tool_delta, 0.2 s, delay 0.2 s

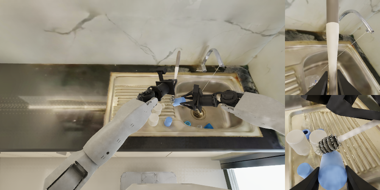R 214 657 340, -80 54 26, 31 0 95, 37. L 172 613 433, 68 29 67, 69 -57 -46, 14. Base. Head 0 60. Camera 812, 0 87 49, 100 0 0

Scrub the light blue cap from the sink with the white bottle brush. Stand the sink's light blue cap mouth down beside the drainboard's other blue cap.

R502502499500501500463 L514519512500502501486 B500500500
